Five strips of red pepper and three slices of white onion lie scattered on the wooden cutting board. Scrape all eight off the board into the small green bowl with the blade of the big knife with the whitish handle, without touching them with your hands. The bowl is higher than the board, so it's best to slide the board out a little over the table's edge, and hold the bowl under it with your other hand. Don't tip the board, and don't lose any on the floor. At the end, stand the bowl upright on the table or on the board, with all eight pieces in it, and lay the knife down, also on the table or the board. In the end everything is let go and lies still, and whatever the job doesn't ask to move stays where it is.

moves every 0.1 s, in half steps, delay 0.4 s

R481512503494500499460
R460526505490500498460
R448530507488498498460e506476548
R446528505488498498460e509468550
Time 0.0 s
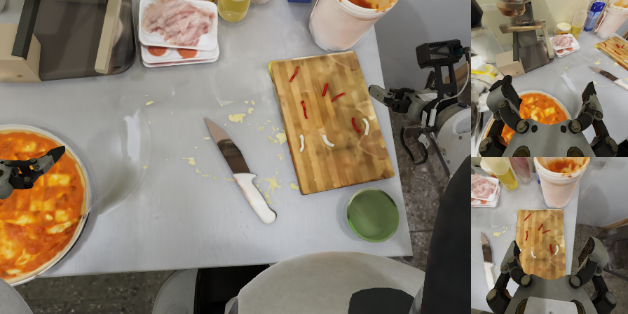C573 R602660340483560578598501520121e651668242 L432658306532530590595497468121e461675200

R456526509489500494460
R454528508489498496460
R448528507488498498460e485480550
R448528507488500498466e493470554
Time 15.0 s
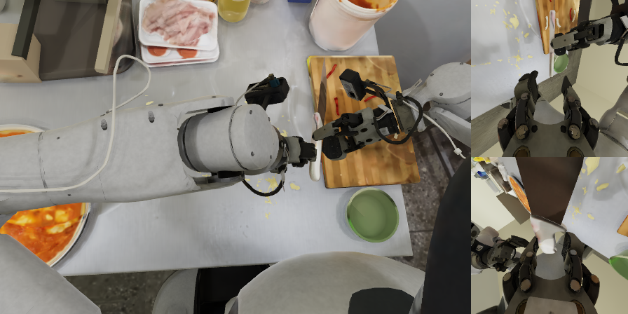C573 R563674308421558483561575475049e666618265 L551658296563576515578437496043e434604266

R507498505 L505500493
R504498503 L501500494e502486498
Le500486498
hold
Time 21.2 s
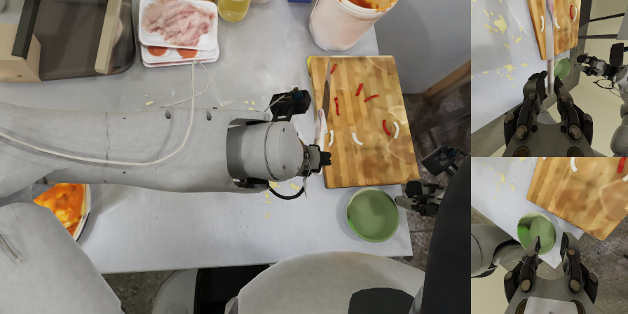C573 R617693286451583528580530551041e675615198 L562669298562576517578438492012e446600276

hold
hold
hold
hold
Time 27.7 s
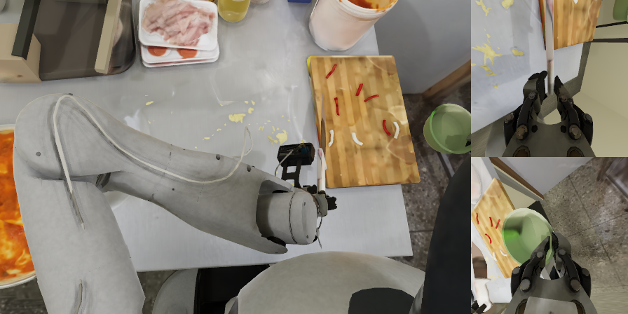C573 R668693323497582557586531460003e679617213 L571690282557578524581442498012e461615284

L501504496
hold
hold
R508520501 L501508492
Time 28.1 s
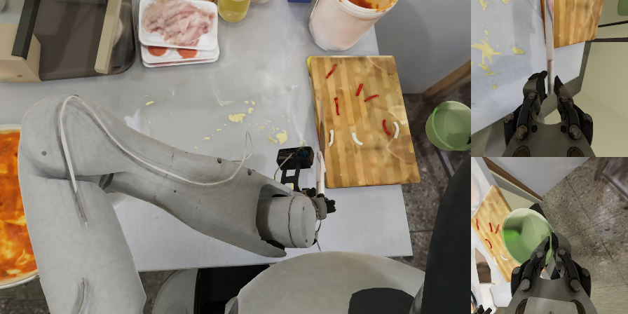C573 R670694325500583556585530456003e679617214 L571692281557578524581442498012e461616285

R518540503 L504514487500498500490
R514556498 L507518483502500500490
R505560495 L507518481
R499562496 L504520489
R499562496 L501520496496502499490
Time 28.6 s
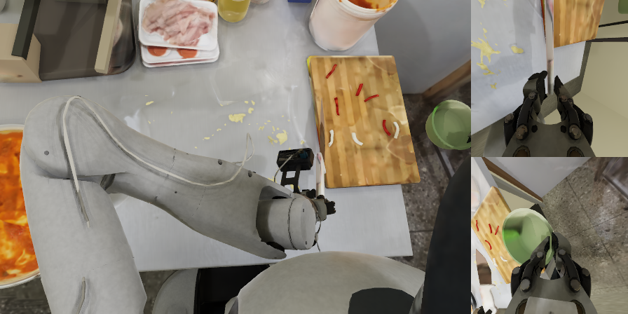C573 R672697326500582557585531456003e679618216 L571693280557578525581442498012e462617285

R499560496 L506514499496502501490
R499560496 L512506502496502501490
R491554494 L531502497
R481548495 L547502498498498500490
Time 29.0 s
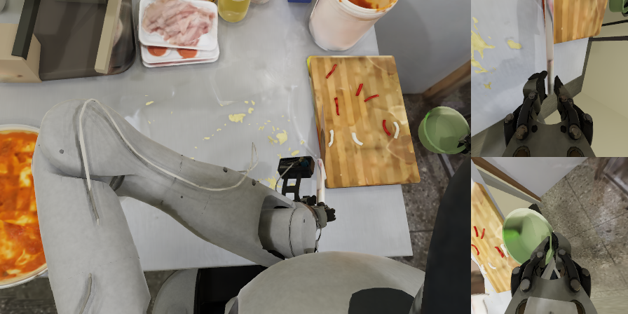C573 R672708326500582557584531456003e679618220 L572696277558578524581441497012e465620285

R467530494 L556500496498494498490e548536504
R458514495 L556500496498494498490e548536502
R452504494 L556500496498496500490
R452504496 L555500497498496500490
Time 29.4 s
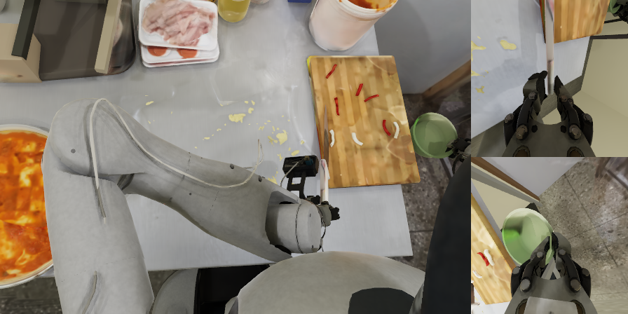C573 R671718325500582557584530456003e679619225 L578697278557579523581442498012e469622286

R470504495 L557498500498494498490
R487504496 L557500500
R499504496 L557500500498496500490
R499502496 L555500501500494500490
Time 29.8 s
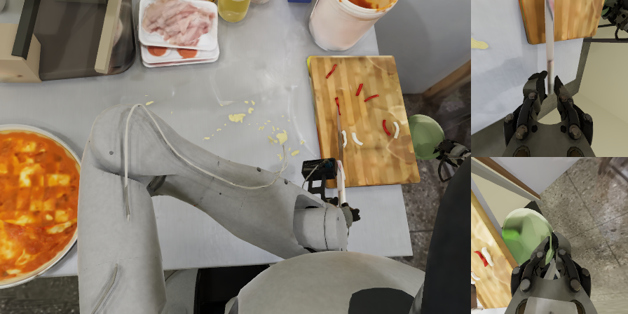C573 R663719325500583556584530456003e679619227 L589697277557579524581441502012e480627287

R498502498 L555500501500494500490
L555500499498494498490
L554498503
L552500503499498496490
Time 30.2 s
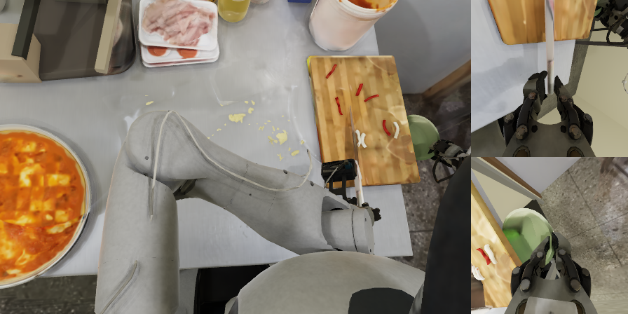C573 R661719325500583556585530456003e679619228 L600697278556578526580441505012e490630286

L550500505499502496490
L546500504499504496490
L542500505499504496490
L535500506499504496490
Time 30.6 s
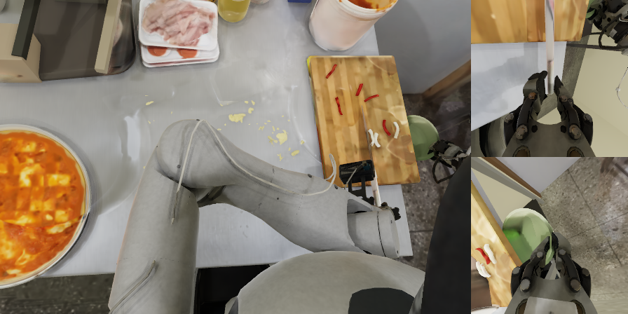C573 R661719325500583556585530456003e679619228 L610697278557578527579439508012e499632284

L528500505
L516500503
L514500500500502498490
L514500500e505512495
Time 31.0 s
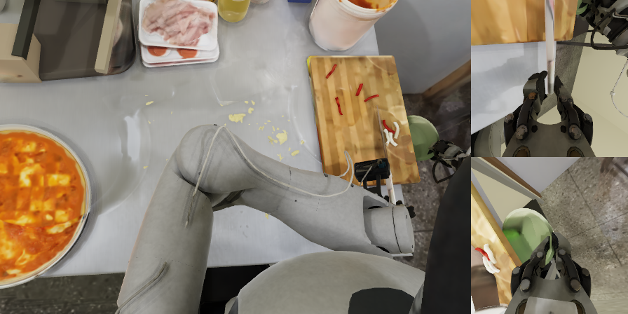C573 R661719325500583556585530456003e679619228 L619697279560576525577437506012e505633283

L514502502e505514493
L514502498498502498490
L514500498
L512500500
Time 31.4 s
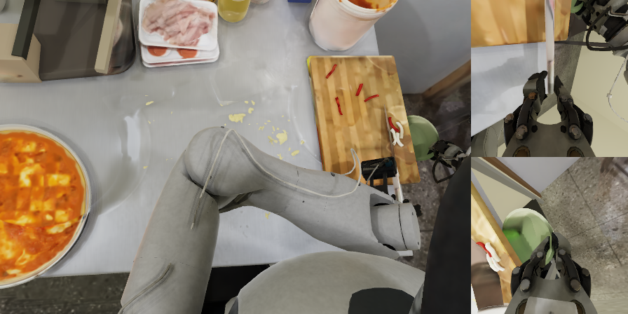C573 R661719325500583556585530456003e679619228 L622697280561575525577436505012e507633282

L510500500
L506500499
hold
hold
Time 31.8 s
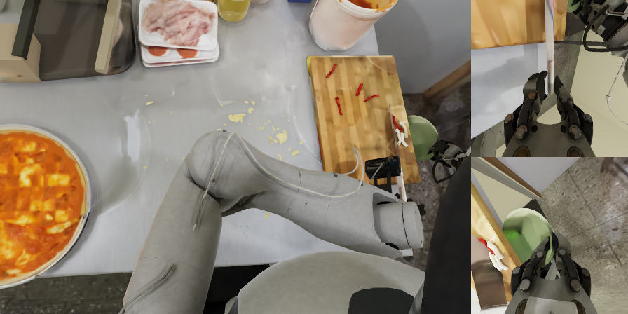C573 R661719325500583556585530456003e679619228 L624698280562575524576436504012e509634282

hold
R497500508 L514500500498502498490
R493500517502498498498 L526500503
R493500515 L530502503499502496490
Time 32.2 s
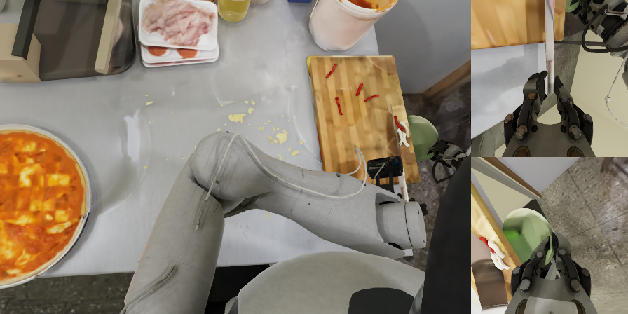C573 R661719325500583556585530456003e679619228 L625698280562575524576436504012e510634281

R497500506 L530502503501504496490
L528504503
L530502503500502498490e517518485
L518500501e506518489
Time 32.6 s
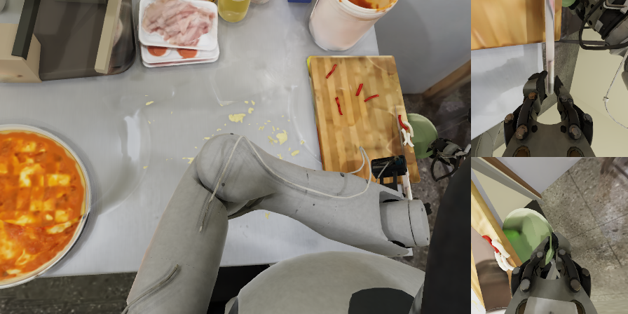C573 R660719327500582557585530457003e679619230 L629697280564574522575434504012e512634280

L504502501
L482476497
L464452498499498504490
L455450504499496504490
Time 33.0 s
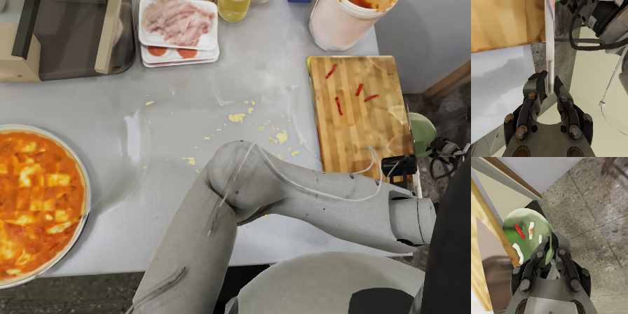C573 R660719327500582557585530457003e679619230 L634698281565573522574433502012e515635279

L456460509
L451476514500498502490
L448482521501496504490
L447490525
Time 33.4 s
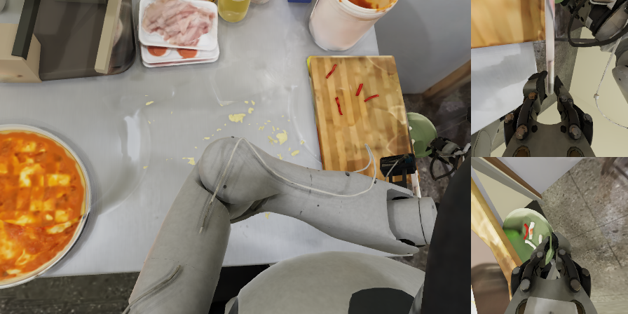C573 R660719327500582557585530457003e679619230 L629692280563574522575434504012e510635280

L448492528499498504490e458464521
L448496529e460456521
L448494531503498505490
L444498529
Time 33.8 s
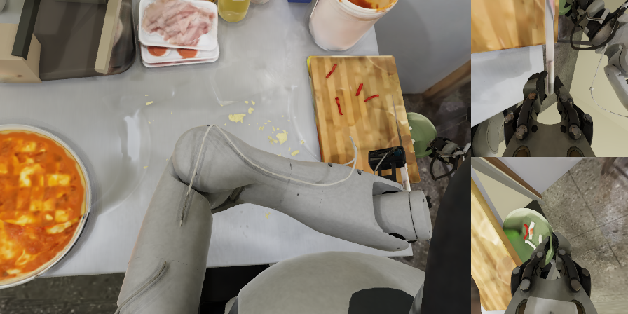C573 R660719327500582557585530457003e679619230 L619688283561576523577436505012e502632284

L447498527501498504490
L446498529e457464511
L447498525499498504490e460458509
L444498529501496504490
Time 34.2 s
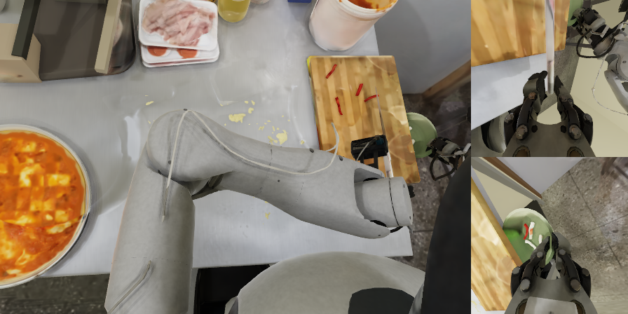C573 R660719327500582557585530457003e679619230 L609687288559577523578438506012e493626287

L447498527501496504490
L467500516
L470504511
L466506508e475474502
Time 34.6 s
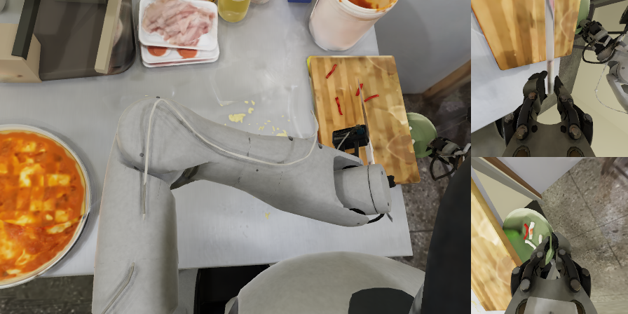C573 R660719327500582557585530457003e679619230 L599687293557578524579440508012e485622288

L463508512500500502490e475470502
L476504508
L483506505
L484506501
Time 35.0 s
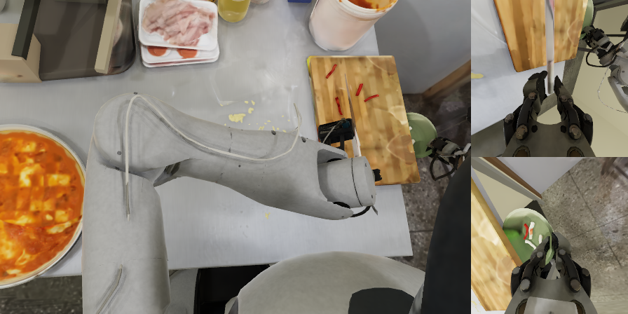C573 R660719327500582557585530457003e679619230 L592688296556579524580440509012e480619288

L482508501
L486508500
L488508500500502502490
L488508500e494490499
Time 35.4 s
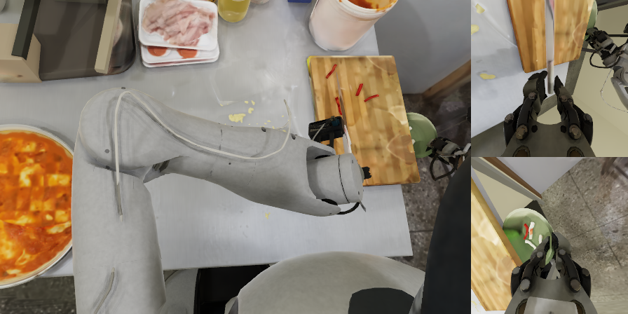C573 R660719327500582557585530457003e679619230 L588689297556580524580441508012e476617288

L486506502
L487504502
L492502501
hold
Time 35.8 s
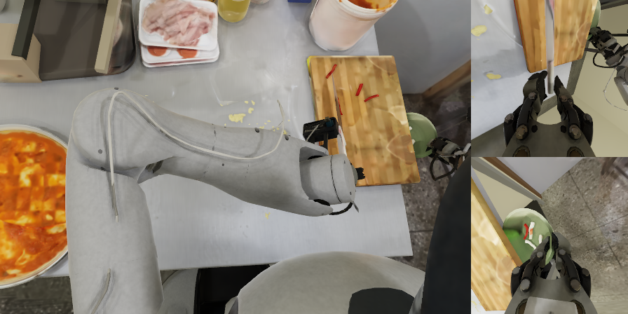C573 R660719327500582557585530457003e679619230 L586691296555580523581442508012e475617288

hold
hold
L498514502
L498528502
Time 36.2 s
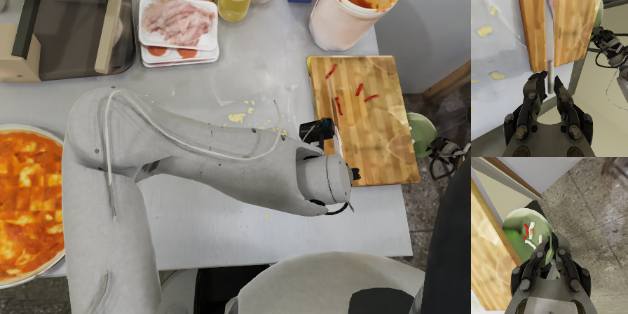C573 R660719327500582557585530457003e679619230 L584691296555580523581442508012e474616288

L498532500498502500490
L500526498496502499490
L508514501496502499490
L516506499496502499490
L535502500
L551502501496498499490
